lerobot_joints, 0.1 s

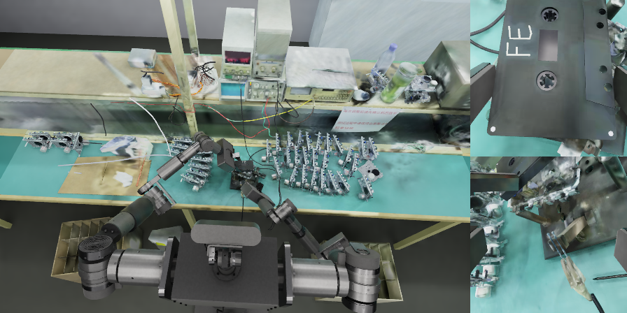R joints 124 -82 -129 -114 10 84 77, 448 -67 129, 73 33 -60, -19 -74 -64, 70. L joints -136 -98 139 -66 -52 74 33, 576 -11 110, 2 -60 -80, -99 -13 8, 63. Camera -120 -31 1351, 51 3 -86, 6 -100 0
{"right_j1.pos": 123.7, "right_j2.pos": -82.5, "right_j3.pos": -129.4, "right_j4.pos": -113.6, "right_j5.pos": 9.9, "right_j6.pos": 83.6, "right_j7.pos": 77.3, "right_grip.pos": 88, "left_j1.pos": -135.9, "left_j2.pos": -98.2, "left_j3.pos": 138.7, "left_j4.pos": -66.2, "left_j5.pos": -52.1, "left_j6.pos": 74.3, "left_j7.pos": 32.5, "left_grip.pos": 79}

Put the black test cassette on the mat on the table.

{"right_j1.pos": 123.7, "right_j2.pos": -82.4, "right_j3.pos": -129.4, "right_j4.pos": -113.6, "right_j5.pos": 9.9, "right_j6.pos": 83.6, "right_j7.pos": 77.3, "right_grip.pos": 88, "left_j1.pos": -135.9, "left_j2.pos": -98.2, "left_j3.pos": 138.7, "left_j4.pos": -66.1, "left_j5.pos": -52.1, "left_j6.pos": 74.2, "left_j7.pos": 32.5, "left_grip.pos": 68}
